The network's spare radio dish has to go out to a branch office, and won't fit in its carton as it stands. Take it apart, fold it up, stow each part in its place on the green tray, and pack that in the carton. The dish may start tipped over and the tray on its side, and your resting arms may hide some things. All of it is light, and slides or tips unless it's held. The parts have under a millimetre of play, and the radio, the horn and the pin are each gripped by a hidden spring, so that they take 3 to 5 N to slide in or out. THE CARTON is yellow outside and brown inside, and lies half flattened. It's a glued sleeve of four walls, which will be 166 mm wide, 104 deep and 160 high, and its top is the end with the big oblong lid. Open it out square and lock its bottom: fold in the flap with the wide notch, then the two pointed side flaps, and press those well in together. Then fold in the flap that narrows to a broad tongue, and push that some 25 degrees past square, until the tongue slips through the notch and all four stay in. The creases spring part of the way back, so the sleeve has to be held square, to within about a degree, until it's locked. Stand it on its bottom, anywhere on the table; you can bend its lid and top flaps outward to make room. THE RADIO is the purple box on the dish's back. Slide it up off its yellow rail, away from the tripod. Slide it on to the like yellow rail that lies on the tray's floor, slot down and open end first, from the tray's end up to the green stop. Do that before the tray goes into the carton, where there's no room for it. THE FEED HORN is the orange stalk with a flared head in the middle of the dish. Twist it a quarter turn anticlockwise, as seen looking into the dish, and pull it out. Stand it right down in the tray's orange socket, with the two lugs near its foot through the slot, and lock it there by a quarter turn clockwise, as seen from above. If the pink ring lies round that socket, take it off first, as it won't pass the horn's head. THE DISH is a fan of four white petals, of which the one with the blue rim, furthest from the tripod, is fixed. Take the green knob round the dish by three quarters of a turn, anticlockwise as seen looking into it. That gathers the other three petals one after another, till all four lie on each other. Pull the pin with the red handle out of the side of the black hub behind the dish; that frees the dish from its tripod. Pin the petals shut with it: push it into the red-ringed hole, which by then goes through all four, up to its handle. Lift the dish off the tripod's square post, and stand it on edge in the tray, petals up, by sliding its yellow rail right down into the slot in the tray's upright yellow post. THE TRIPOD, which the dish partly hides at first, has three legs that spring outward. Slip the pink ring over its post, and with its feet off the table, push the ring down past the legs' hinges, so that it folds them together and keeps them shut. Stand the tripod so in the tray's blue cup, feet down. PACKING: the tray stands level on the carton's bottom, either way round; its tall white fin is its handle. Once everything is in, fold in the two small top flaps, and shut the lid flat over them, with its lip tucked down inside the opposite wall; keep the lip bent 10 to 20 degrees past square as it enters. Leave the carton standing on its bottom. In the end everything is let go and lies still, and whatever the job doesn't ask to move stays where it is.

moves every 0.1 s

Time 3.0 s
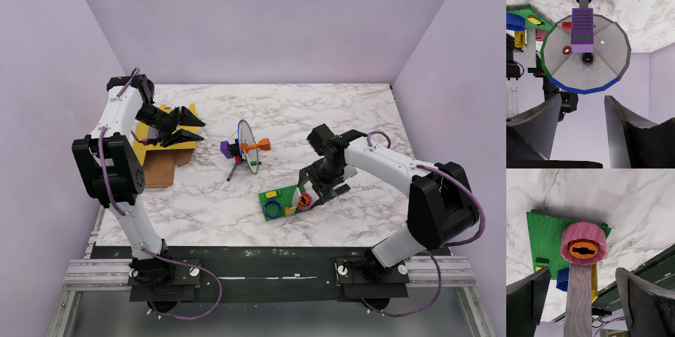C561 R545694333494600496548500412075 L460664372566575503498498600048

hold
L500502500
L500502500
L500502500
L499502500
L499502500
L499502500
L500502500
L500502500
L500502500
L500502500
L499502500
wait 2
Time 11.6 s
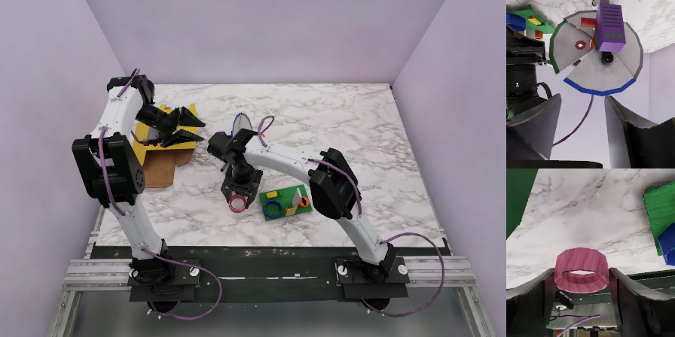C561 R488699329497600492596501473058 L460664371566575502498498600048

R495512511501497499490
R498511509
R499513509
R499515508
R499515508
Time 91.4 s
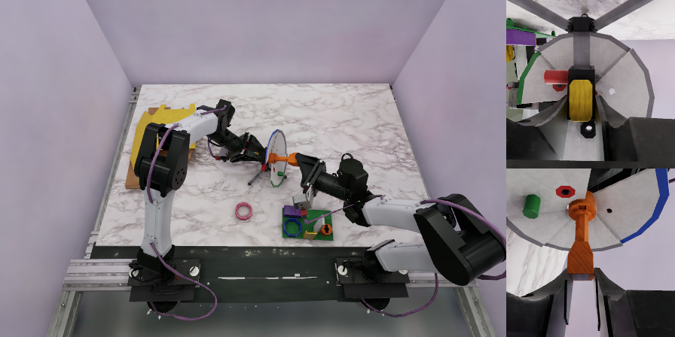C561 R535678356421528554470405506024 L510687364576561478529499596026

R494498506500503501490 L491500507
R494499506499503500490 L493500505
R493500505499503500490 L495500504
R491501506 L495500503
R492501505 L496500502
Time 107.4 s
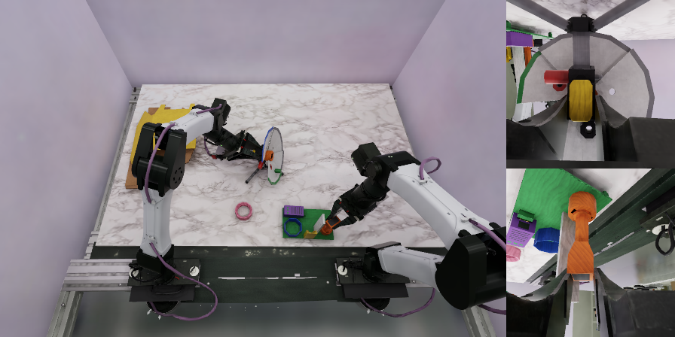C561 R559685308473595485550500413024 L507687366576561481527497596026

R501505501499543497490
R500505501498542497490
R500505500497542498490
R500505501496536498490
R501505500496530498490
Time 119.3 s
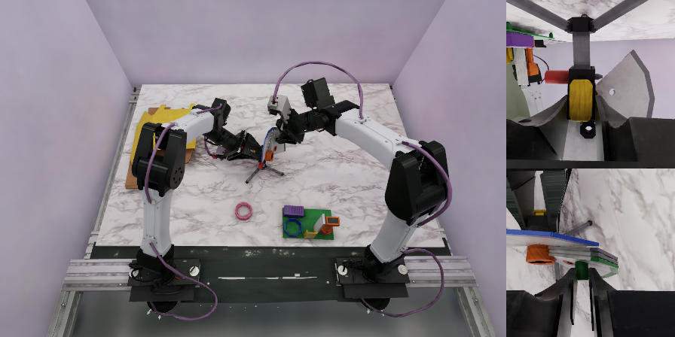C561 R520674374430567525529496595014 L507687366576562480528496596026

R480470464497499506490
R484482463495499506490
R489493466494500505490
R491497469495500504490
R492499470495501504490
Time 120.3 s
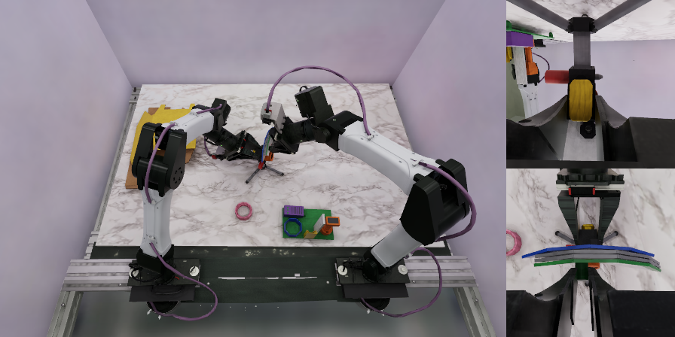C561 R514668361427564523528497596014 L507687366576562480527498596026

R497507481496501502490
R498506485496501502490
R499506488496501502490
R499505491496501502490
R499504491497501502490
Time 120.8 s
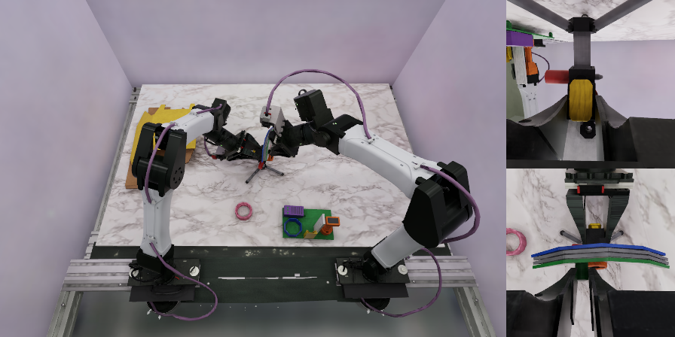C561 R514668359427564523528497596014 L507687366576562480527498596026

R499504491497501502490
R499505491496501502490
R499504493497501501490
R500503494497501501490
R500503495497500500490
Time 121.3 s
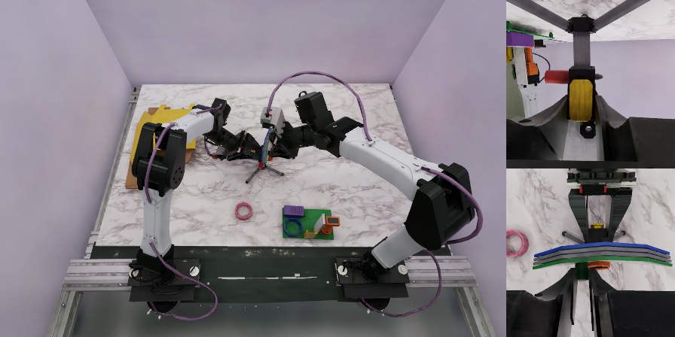C561 R513669358426563524529498596014 L507687366576562480527497596026

R500503495
R500503495
R500503495
R500503495
R500503496
R500503496
R500503496
R500503496
R500503496
R500502496
R500502496
R500502497
R501501500499500500490
R503500503500501500490
R503501501500500500514
R504502499499500499513
R513497494498499499512
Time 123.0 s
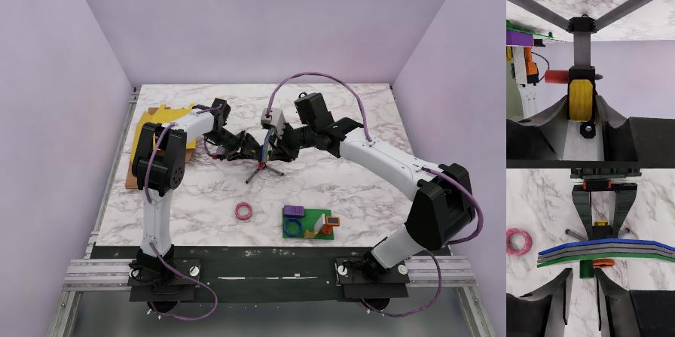C561 R514669357427564522529500596026 L507687366576562480526498596026

R520490493499499499500
R529481492500500499500
R536472490502501499500
R530474483507502497500
R520478484514503496500 L498500501
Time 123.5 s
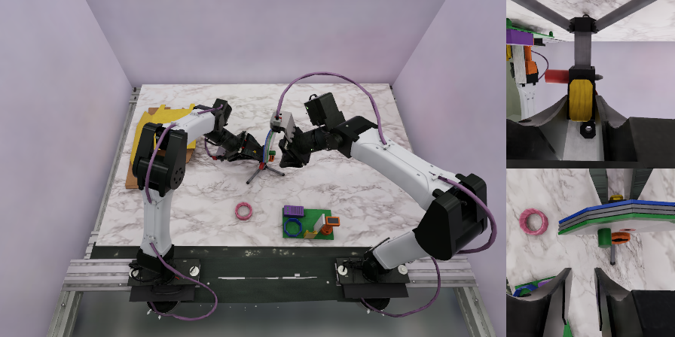C561 R522667348429569516530508595027 L508687365576562479526500597026

R506502482520499486500 L498500501
R496522481523496477500 L498500501
R490535485525489468500
R491540493527484463500
R494534507528480461500
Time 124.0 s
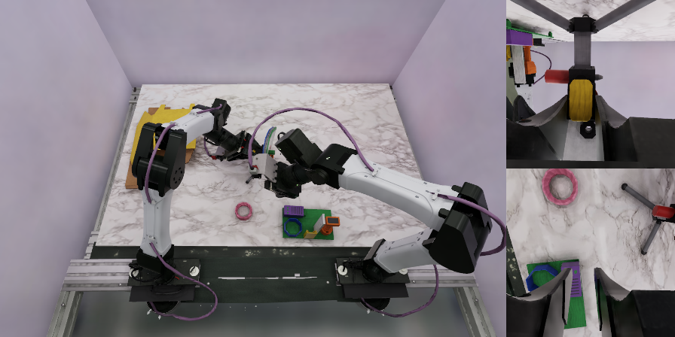C561 R517680328451587511509492599027 L507687366576562480526499597026

R495528515527477461500
R493512524527473464500
R490502529526471467500
R491498531525468468500
R492497531523467467500
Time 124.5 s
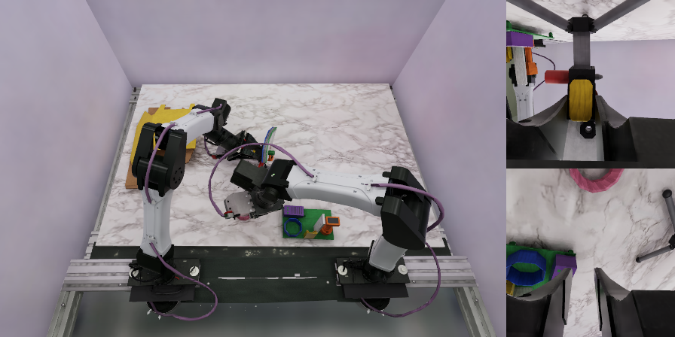C561 R514691324491599514466484593027 L507687366576562480527498596026

R493493532521465466500
R491490534520464466500
R488487536519464468500
R487485536518464468500
R484484538517465470500
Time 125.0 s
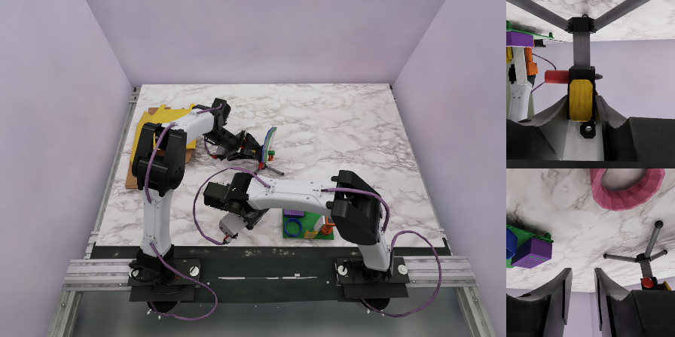C561 R509693327521594527428496569027 L507687366576562480527498596026

R482482539517465471500
R482481542516466472500
R483479545516467472500
R487477554515470474500
R491474561514473475500
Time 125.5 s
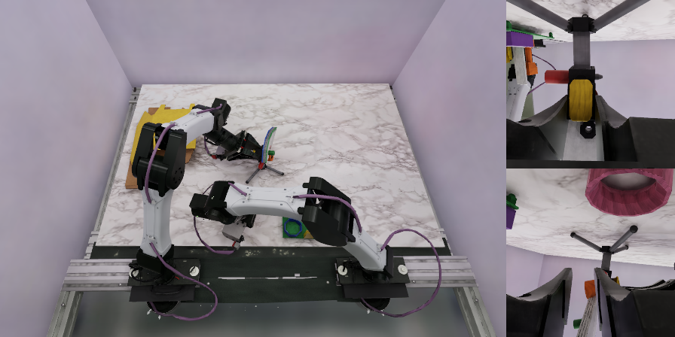C561 R504692334536582544410518540027 L507687366576562480527498596026

R495474560513479481500
R498475558511485487500
R500478546510490492500
R498481535509492495500
R495484527509493497500
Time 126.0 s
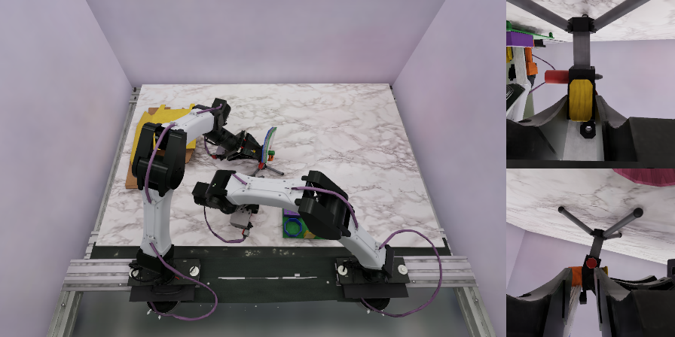C561 R505690344540577550409528530027 L507687366576562480527498596026

R494485524509494499500
R494485523509495500500
R494485523509496500500
R494486520509497500500
R496487517508498501500
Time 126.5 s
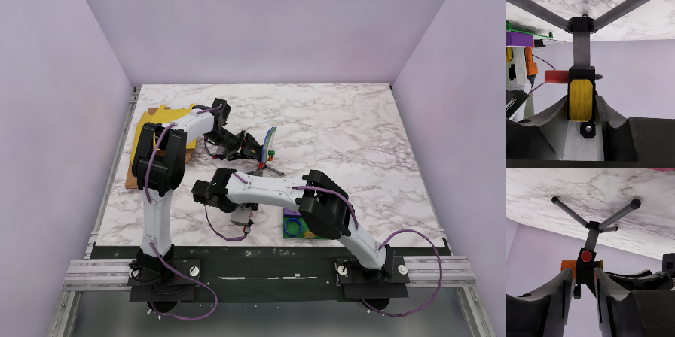C561 R503688347539574554408528527027 L507687366576562480527498596026

R498490513507499501500
R499495507504499500500
R500497502
hold
R501500498
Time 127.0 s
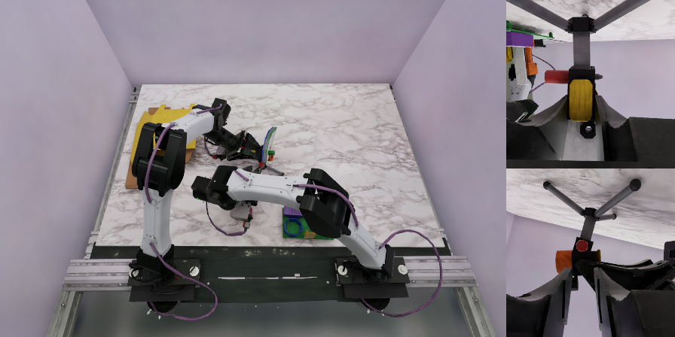C561 R503686350538572559407527527027 L507687366576562480527498596026

R501500498
R501500498
R501500498
R501500498
R502500498
R502501498
R502501499
R502500499
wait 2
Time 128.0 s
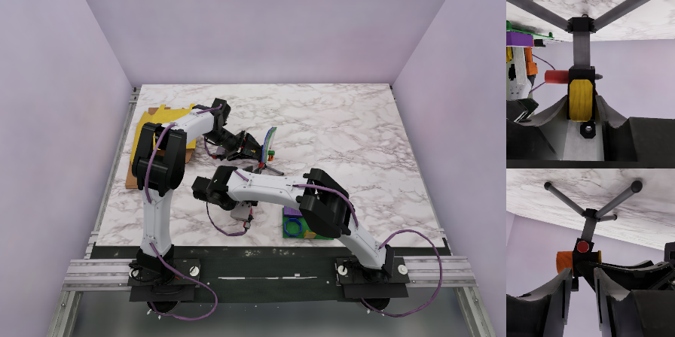C561 R503686350538571559408527527027 L507687366576561480527497596026

hold
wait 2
R503502504500500502500
R506505508500499503500
R507509512500499503500
R504510515500499503500
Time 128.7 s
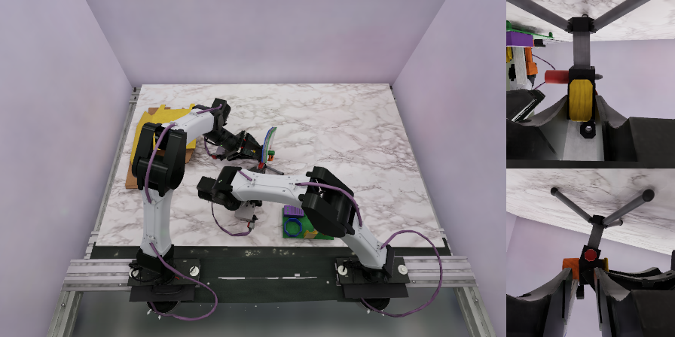C561 R506688351539572558408528527027 L507687366576561480527497596026

R500510516501498503500
R498510513501498503500
R497508510501498502500
R496504509501498503500
R498504510
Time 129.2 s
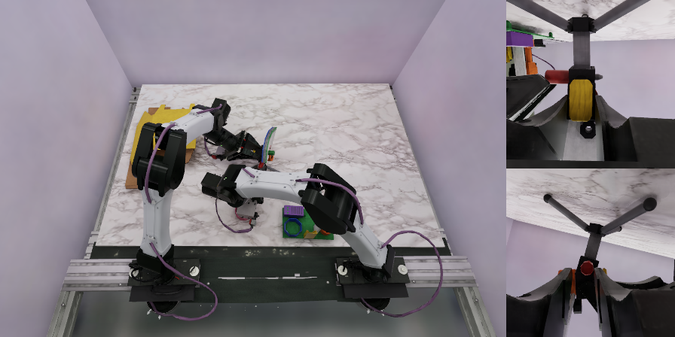C561 R507692354537572558407527526027 L507687366576561480527497596026

R501505510
R500505510
R499502508
R498500507
R497498505
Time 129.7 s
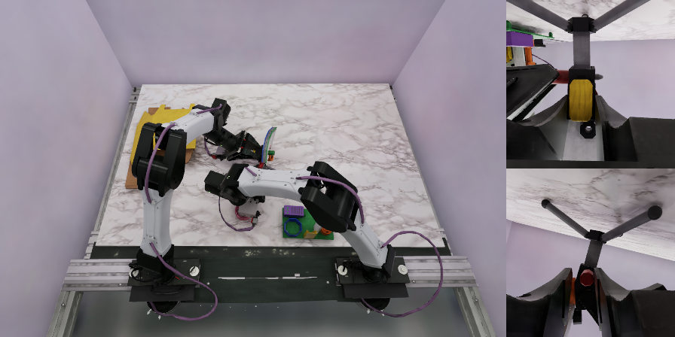C561 R509694356537573558407526526027 L507687366576561480527497596026

R497498504
R497498504
R497497504
R497498503
R498498503
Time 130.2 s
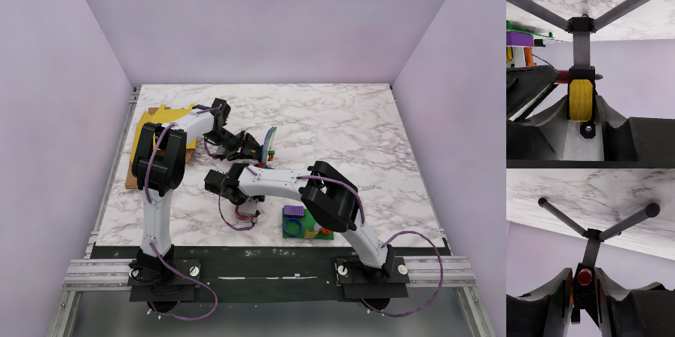C561 R508694356536573558407526526027 L507687366576561480527497596026

R498498501
R499498501
hold
hold
hold
R500499500501500500473
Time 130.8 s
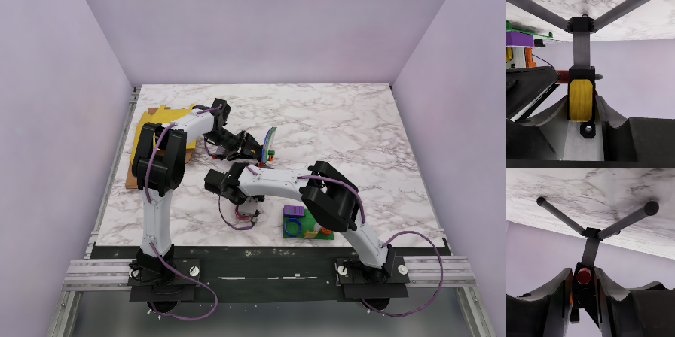C561 R508694356536573559407525525027 L507687366576561480527497596026

R500499501501500500473
R500499500501501500483
R502499500501501499487
R501499500501501499487
R501499500501501499487
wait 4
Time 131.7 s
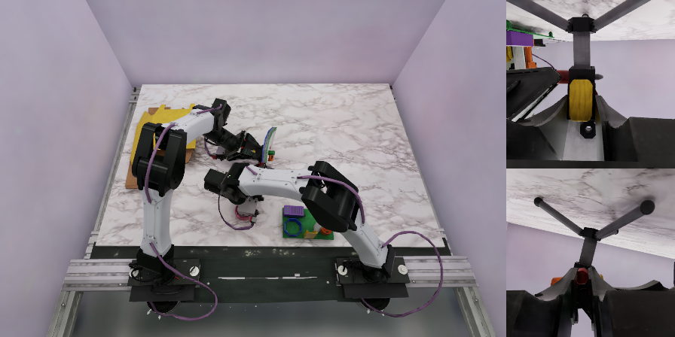C561 R507694356535573559406524525014 L507687366576561480527498596026

hold
hold
hold
R502499501
R498499491
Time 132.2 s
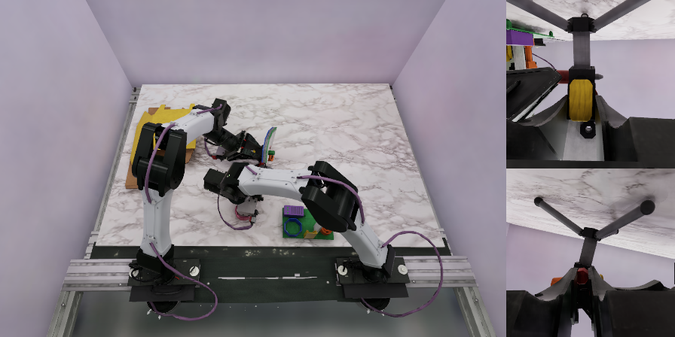C561 R507694356535573558406524526014 L507687365577561480527498596026

R495500483501499498490
R496500483
R495499479 L500500502
R494499478 L500500505
R494499478 L500500506
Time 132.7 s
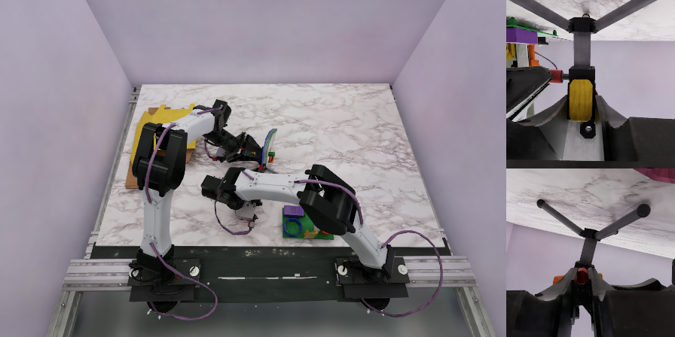C561 R506694352536573558407525527014 L507687364576561477528501596026

R494500479 L500500507503499500490
R495500481 L500500507504499500490
R495500483 L500501508504499500490
R495501485 L500501508504499500490
R496502486 L500500507504499500490
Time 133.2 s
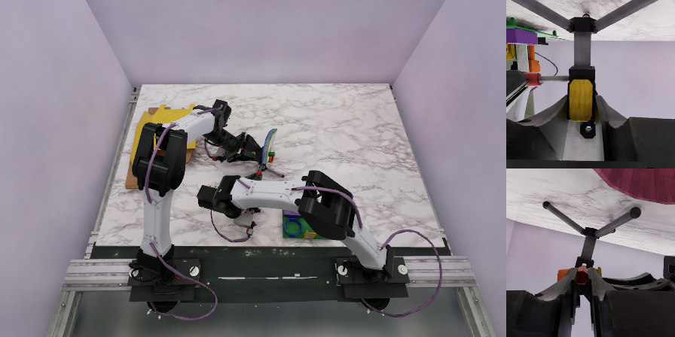C561 R505692347536571560407525527014 L507687364576561478528500596026

R497503487 L500500506
R497508490497499500490 L500500504
R497511492496499501490 L500500504
R497512494495499501490 L500500504
R496512494495499501490 L499500503
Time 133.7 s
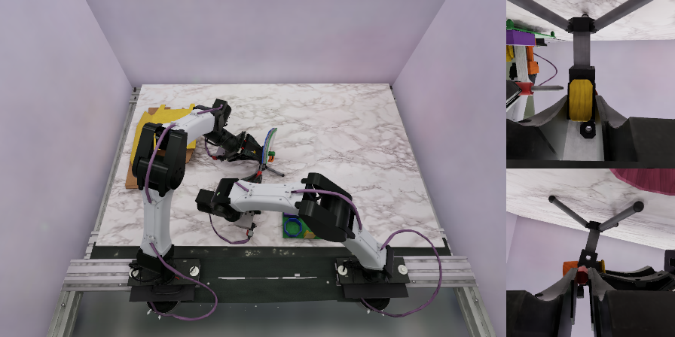C561 R505690345538569562407526528014 L507687365576561479527499596026

R496513494495499501490 L499500503
R496513494495498502490
R495513494495499502490
R496513494495499502490
R498511495496499501490
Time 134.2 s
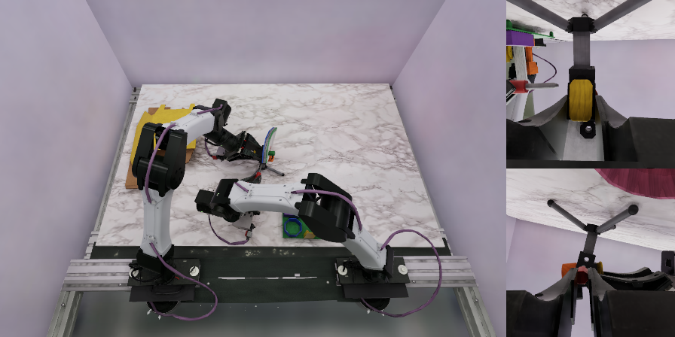C561 R504691345536571561407524527014 L507687365576561480527498596026

R499509496497499500490
R501507498
R501503499
R501502500
hold
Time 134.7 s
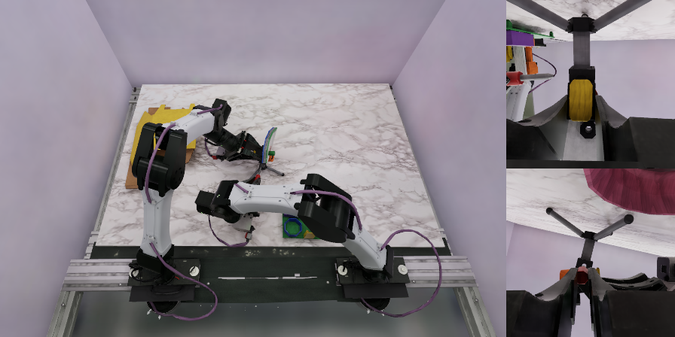C561 R504693344535573559406524526014 L507687365576561480527498596026

hold
R507494493501505503490
R513488485502510507490
R519480479504519516490
R524471476506527526490
R527463482508534535490
R529461489510539541490
